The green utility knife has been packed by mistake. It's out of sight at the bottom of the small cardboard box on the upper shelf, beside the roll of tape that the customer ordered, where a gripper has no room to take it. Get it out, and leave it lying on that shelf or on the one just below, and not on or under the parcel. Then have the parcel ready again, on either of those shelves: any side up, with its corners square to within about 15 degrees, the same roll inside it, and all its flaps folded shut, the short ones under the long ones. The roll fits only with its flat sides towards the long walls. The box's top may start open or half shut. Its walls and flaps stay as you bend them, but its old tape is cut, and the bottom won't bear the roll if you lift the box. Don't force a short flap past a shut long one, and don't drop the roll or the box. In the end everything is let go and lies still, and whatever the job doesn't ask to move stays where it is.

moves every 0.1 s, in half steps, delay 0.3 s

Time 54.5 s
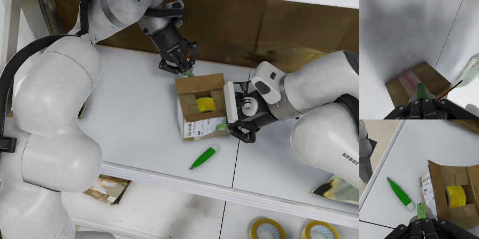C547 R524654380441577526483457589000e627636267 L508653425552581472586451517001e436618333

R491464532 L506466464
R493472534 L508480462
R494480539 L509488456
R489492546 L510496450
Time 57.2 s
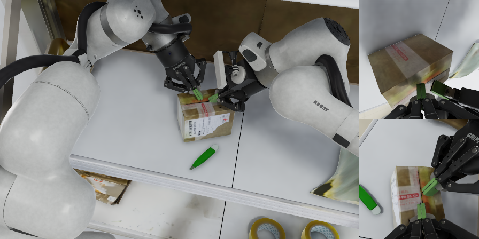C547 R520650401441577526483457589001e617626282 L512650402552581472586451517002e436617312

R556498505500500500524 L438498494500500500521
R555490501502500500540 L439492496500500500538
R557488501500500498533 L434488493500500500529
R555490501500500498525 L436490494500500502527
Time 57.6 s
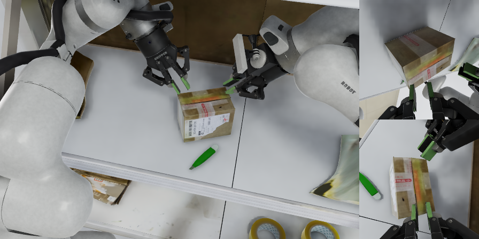C547 R530641403441577525482457589023e618627282 L500642402551581471586451517028e435617311

R531494501500500500515 L463494496500500500519
R524496498500500500534 L473494496500500500536
R526498500500500500527 L471494497500500500527
R531494501500500500527 L465494498500500502526
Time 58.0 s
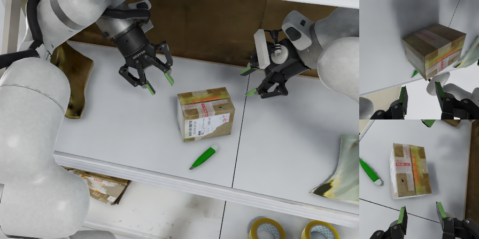C547 R541639403441577525482457589057e621628281 L488640401552581472586451517057e433617310

R526496498500500498522 L473494494500500502517
R518498499500500498512 L481494497500500500508
R514498500 L479494497
R516498499 L481496497
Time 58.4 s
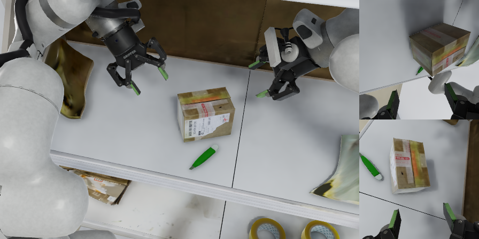C547 R546638404441576525483457589080e622629280 L482640401551581471586452517084e433617309

R516498497 L483496497
R516498497 L483494497
R512500498 L485494496
R508500499 L491496497
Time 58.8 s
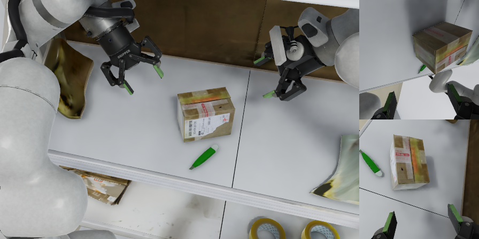C547 R548637404441577525482457589088e622629280 L479640401552581471586451517088e432617309

R504500497 L496496499
R504500497 L496498499
R504500497 L496498499
L496496499
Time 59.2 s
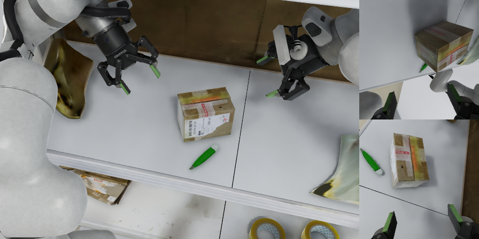C547 R550637404441577525482457589088e622629280 L477639400552581471586451517088e432617309

L498496498
hold
hold
hold
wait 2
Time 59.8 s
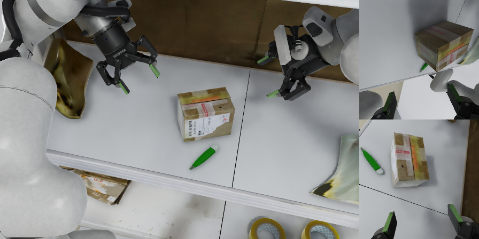C547 R550637404441577525482457589088e622629280 L477639400552581471586451517088e432617309

hold
hold
hold
hold
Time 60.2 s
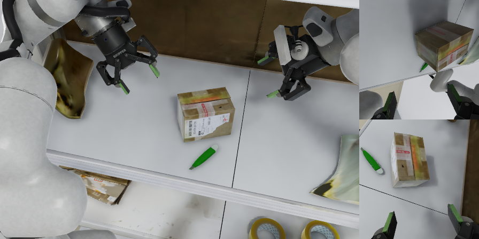C547 R550637404441577525482457589088e622629280 L477639400552581471586451517088e432617309

hold
hold
hold
hold
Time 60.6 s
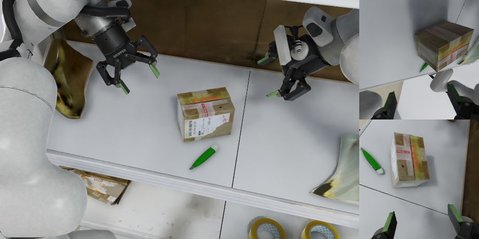C547 R550637404441577525482457589088e622629280 L477639400552581471586451517088e432617309

done
